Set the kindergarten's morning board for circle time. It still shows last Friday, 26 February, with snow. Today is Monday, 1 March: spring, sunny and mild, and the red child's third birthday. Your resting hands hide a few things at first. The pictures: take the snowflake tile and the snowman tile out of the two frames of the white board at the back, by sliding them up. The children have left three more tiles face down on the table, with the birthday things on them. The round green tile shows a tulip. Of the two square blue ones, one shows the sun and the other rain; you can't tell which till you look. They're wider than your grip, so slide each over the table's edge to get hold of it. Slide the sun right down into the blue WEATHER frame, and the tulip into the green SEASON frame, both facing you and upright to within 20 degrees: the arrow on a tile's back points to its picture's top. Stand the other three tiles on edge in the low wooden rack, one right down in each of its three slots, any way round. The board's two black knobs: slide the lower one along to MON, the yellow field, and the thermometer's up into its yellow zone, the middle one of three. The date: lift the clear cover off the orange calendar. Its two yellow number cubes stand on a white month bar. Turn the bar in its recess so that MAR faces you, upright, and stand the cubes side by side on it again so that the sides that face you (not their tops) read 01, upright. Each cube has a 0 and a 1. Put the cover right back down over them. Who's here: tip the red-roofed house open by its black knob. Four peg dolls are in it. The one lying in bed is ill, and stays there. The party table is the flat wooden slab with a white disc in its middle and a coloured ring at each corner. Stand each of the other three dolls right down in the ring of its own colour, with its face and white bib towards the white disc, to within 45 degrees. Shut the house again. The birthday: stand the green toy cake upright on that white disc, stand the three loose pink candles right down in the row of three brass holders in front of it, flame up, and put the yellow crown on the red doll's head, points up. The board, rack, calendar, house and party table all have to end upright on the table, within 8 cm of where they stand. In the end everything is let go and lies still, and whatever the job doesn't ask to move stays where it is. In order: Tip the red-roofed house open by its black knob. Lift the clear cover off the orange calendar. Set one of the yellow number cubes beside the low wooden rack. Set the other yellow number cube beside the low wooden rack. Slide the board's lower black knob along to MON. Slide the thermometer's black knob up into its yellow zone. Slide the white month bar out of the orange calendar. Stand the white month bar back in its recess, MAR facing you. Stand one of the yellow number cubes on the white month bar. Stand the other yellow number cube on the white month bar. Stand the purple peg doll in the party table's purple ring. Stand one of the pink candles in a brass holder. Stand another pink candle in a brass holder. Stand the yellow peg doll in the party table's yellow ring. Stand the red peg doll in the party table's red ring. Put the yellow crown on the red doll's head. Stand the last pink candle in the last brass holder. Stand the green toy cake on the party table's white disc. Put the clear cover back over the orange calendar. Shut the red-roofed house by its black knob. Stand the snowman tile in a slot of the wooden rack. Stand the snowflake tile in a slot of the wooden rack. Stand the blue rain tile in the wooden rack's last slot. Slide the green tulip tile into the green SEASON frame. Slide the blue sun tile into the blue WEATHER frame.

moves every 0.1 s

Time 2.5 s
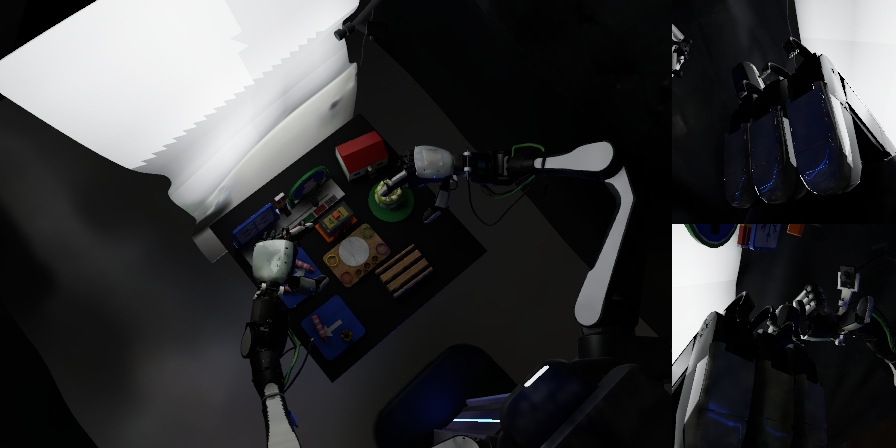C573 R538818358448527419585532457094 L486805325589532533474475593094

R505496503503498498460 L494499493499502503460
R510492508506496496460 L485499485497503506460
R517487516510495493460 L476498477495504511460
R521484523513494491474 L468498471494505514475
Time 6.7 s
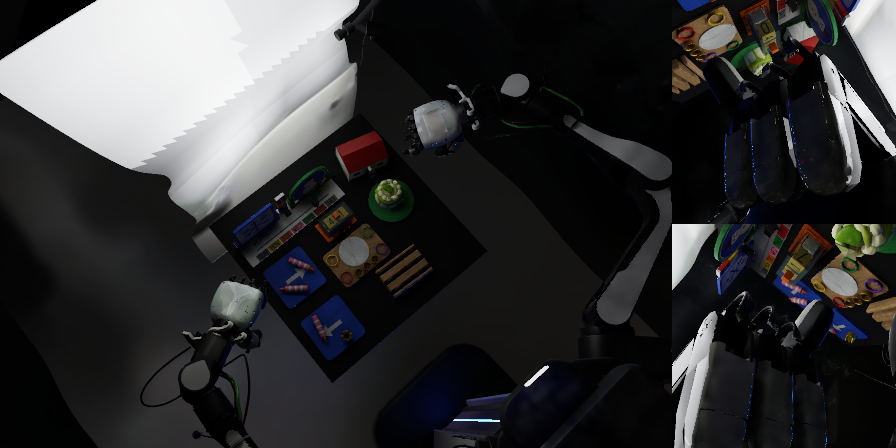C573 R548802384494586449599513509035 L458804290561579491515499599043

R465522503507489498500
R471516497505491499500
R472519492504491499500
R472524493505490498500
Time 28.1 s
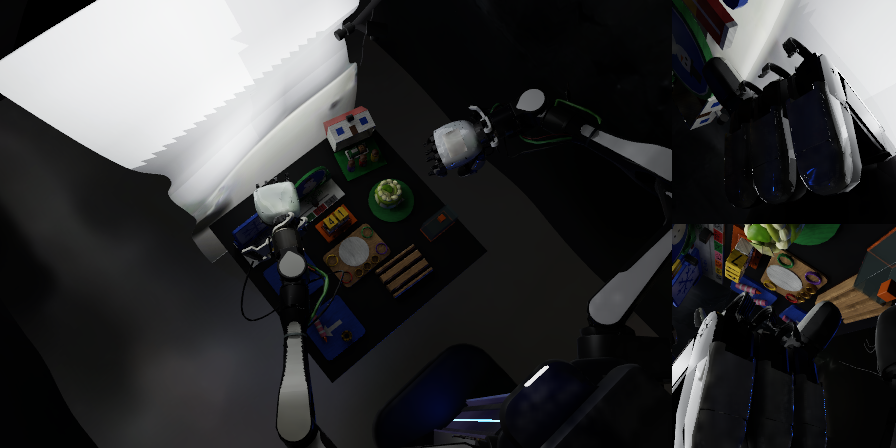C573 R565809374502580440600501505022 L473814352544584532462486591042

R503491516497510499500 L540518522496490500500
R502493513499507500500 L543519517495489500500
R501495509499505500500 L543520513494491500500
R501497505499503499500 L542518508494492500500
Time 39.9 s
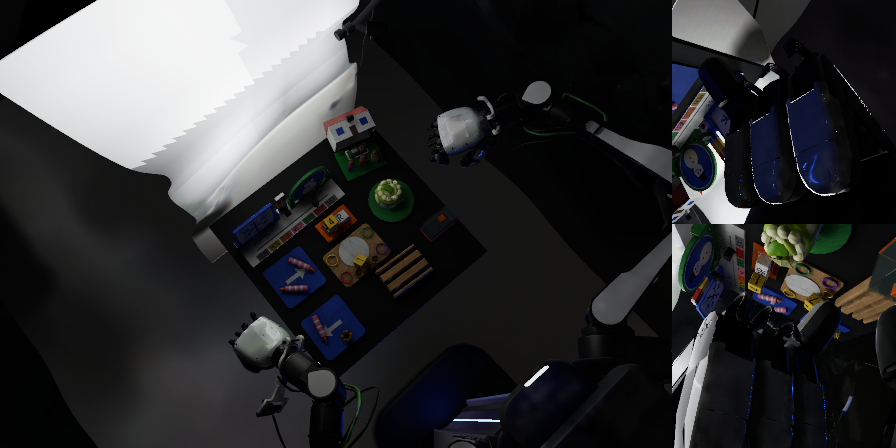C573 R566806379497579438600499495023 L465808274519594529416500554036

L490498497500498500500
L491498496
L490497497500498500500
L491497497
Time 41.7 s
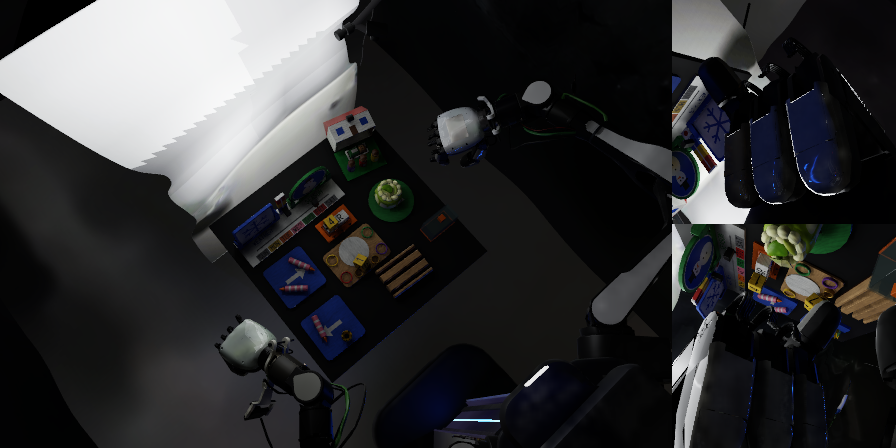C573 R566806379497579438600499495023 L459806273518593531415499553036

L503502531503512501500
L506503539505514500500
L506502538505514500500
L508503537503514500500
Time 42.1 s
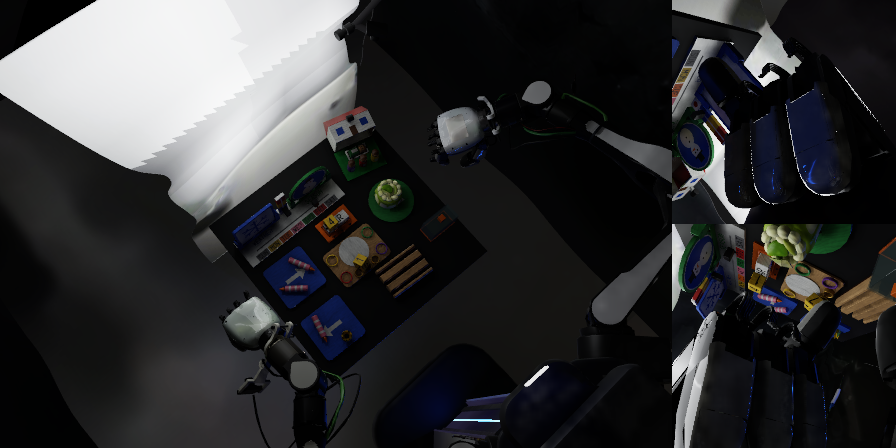C573 R566806379497579438600499495023 L460806286523592532425495566036

L510503539504515499500
L511503536504514499500
L513504535503515499500
L516505536503516500500
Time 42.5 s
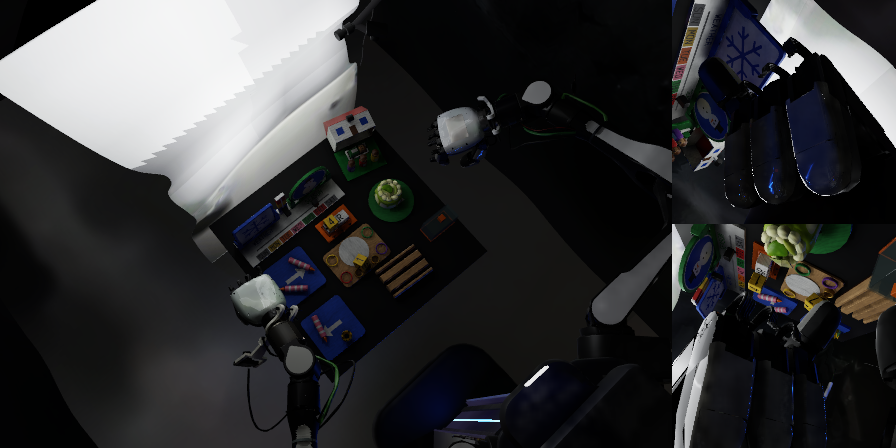C573 R566806379497579438600499495023 L463807299529590532439492579036

L515504532503514499500
L518506530501515499500
L520507532501517499500
L519505528502514499500
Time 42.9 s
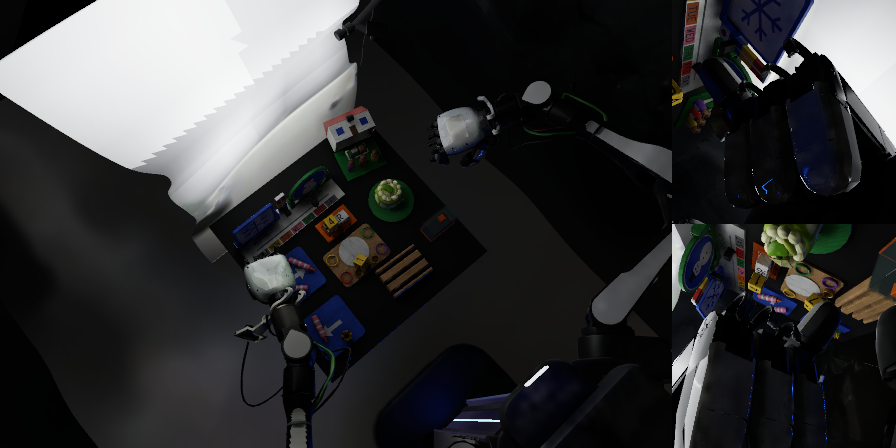C573 R566806379497579438600499495023 L469809310536589528456490589036

L522507527501515499500
L524509527500517499500
L521508523500514498500
L524508522499515498500
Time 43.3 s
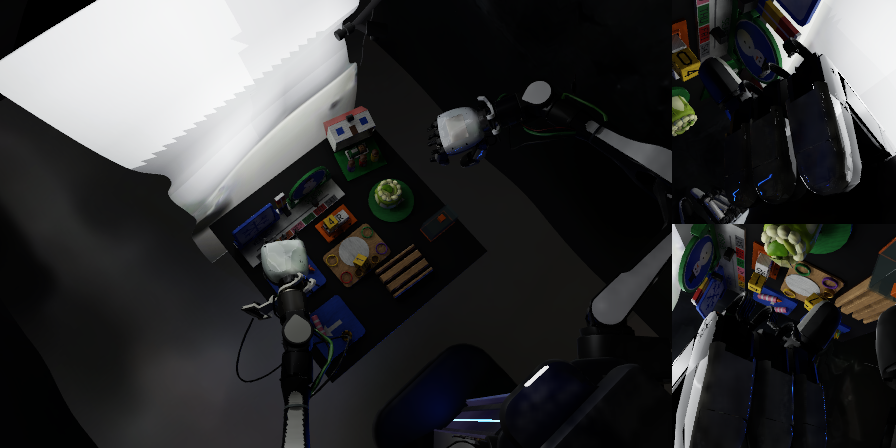C573 R566806379497579438600499495023 L476811318542589521474490596036

L527510523499517499500
L524508519499513498500
L527510517498514498500
L530513517497518498500
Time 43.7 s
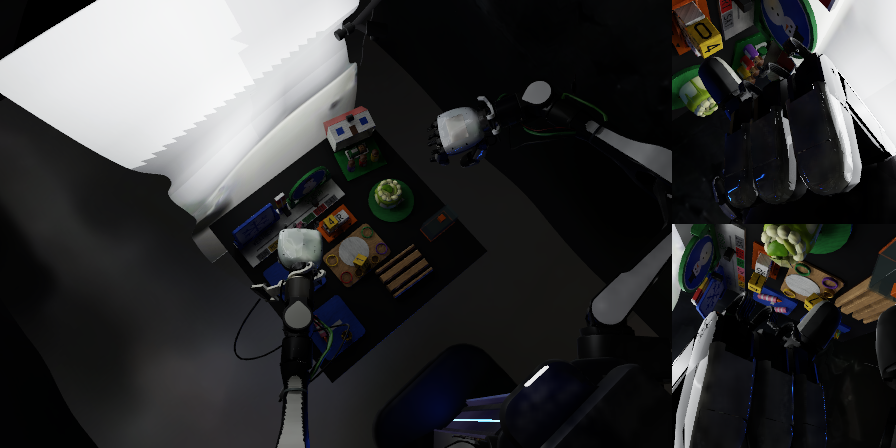C573 R566806379497579438600499495023 L485814324547588511493491599036

L523510513497513499500
L525512512497514500500
L529514512496518500500
L534517510494520498500
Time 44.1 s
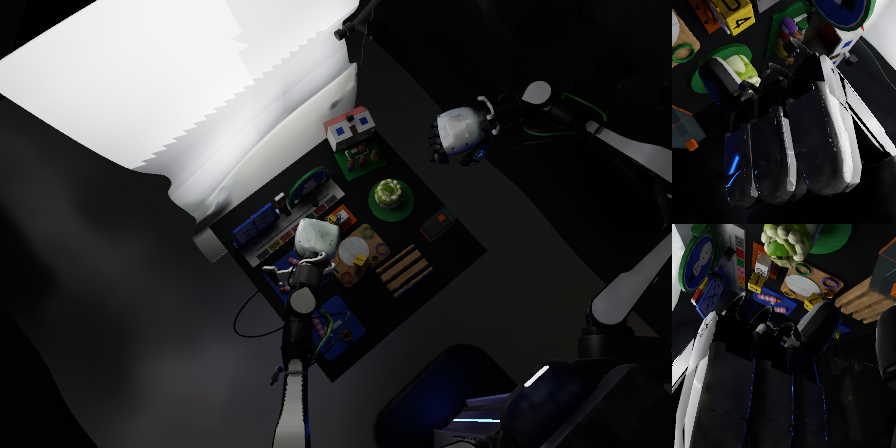C573 R566806379497579438600499495023 L493819328548588497513497599036

L538519508493521498500
L536519505492521499500
L531517502493518499500
L523512502495513499500
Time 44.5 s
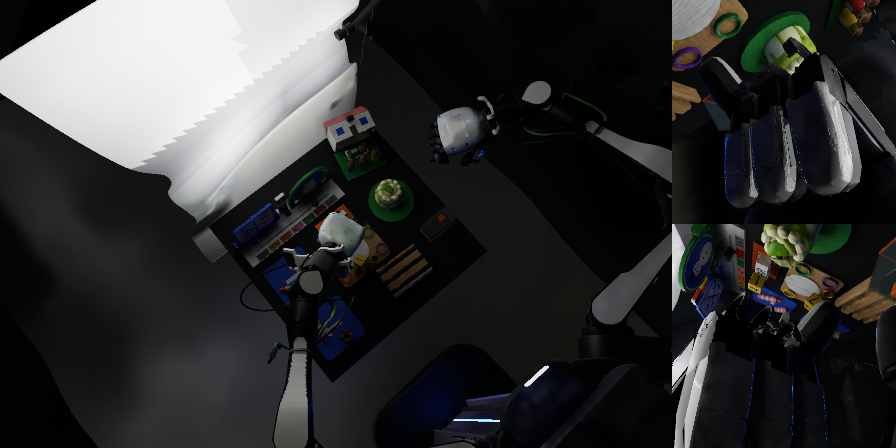C573 R566806379497579438600499495023 L505825329546586477537506593036

L518510500495511499500
L515510499495510500500
L515509499496509500500
L514507499496507500500
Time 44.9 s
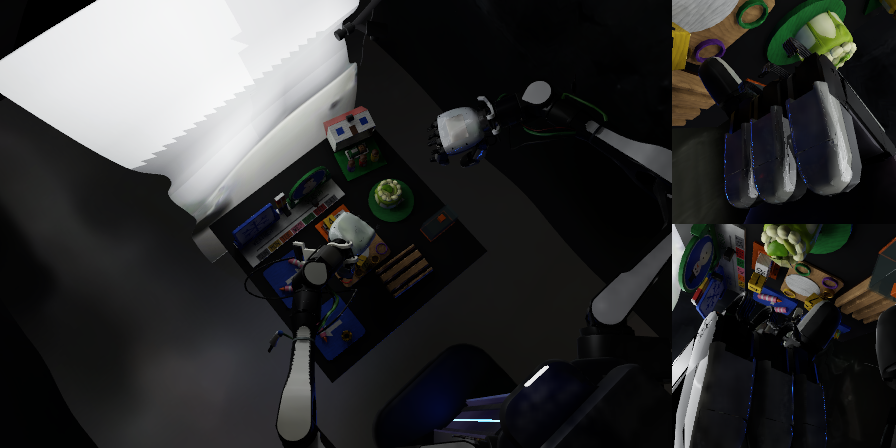C573 R566806379497579438600499495023 L509829328542584466548511587036

L511506499497506500500
L508503501499504500500
L507503500498504499500
L508505498497505500500
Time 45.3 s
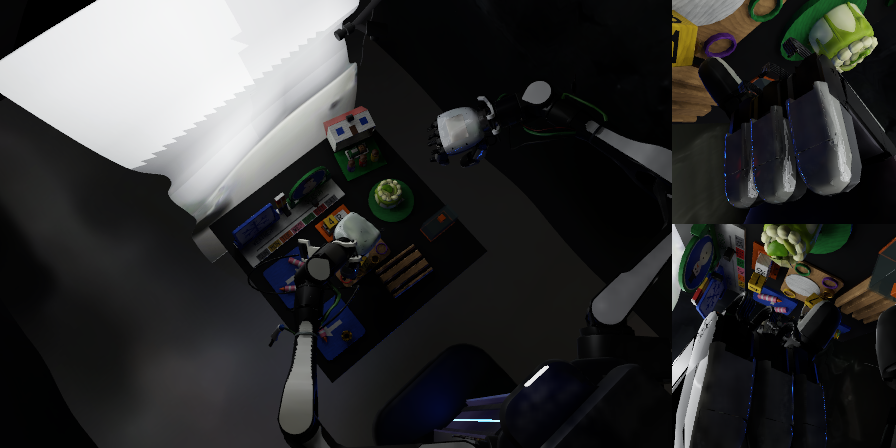C573 R566806379497579438600499495023 L511830327541583461552514584037

L508505498497505500500
L509504499498504500500
L506503500
L504502500
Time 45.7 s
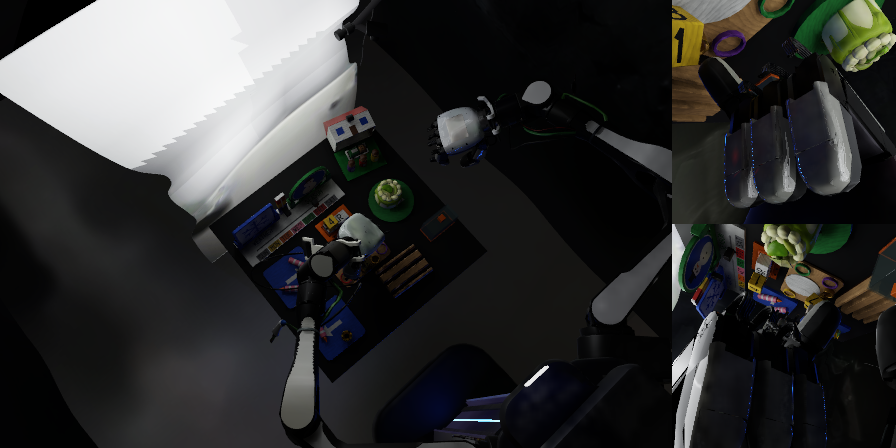C573 R566806379497579438600499495023 L513831327539582458556516582037

L503501500
L502501501
L502501501
L502500500
L502500500
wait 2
L501506501500500499500
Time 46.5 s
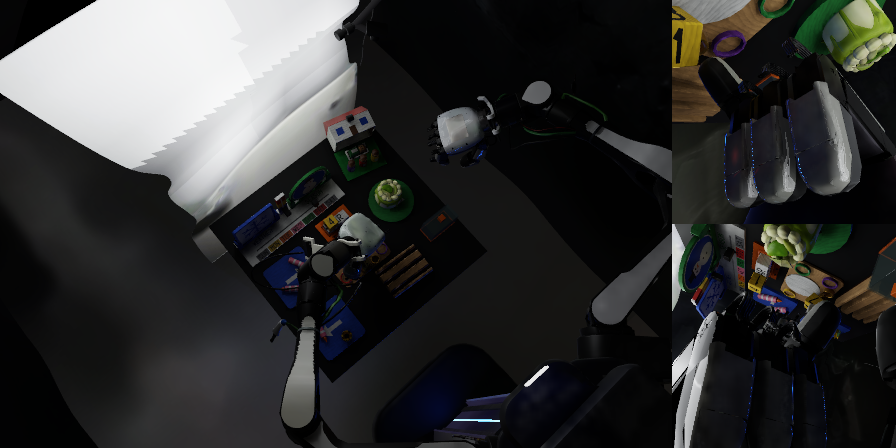C573 R566806379497579438600499495023 L513832327539582458556516581037

L501511501501499498500
L501509500
L499508500
L499507501
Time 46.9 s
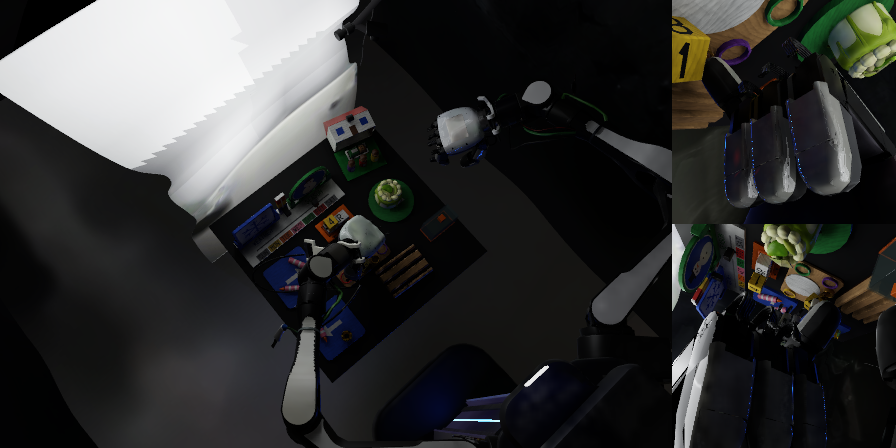C573 R566806379497579438600499495023 L514835327540582458556514582037

L500508501501499499500
L500508500
L499509499
L499506500
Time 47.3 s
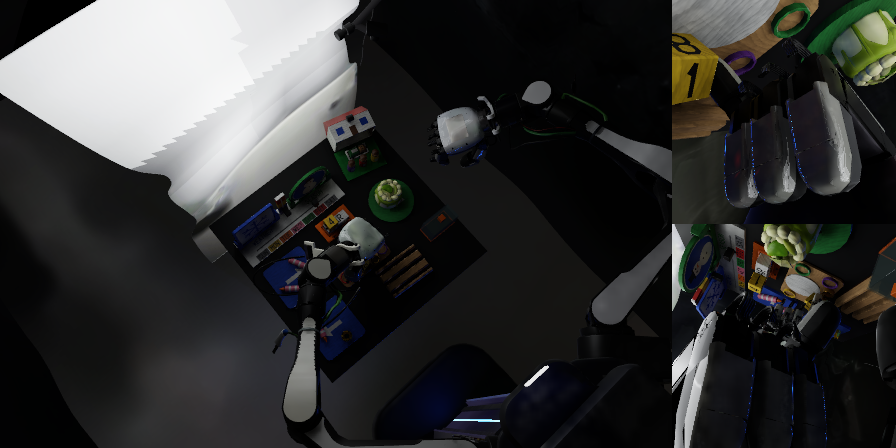C573 R566806379497579438600499495023 L514838327541582459556513582037

L499504501
L500503501
L499502501500499499474
L499501500500499499474
